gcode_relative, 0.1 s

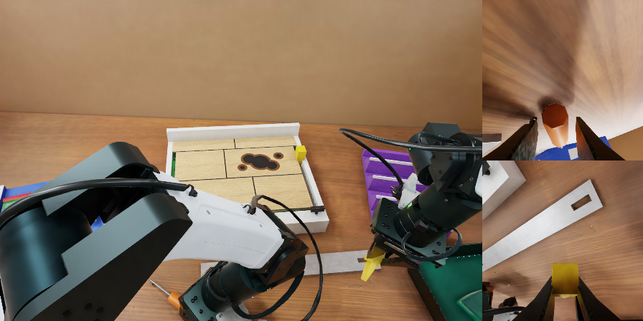R 266 -220 119, 10 20 -97, -40 -89 -23, 19. L 205 84 20, 5 53 -85, -81 52 27, 33. Camera -19 8 590, 72 0 -69, 3 -100 3

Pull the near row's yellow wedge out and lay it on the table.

T1 G91 G1 X-11.7 Y3.5 Z-4.2 A0.2 B3.1 C-1.6 S6.9
T2 G91 G1 X0.0 Y0.0 Z0.0 A0.0 B0.0 C0.0 S32.2
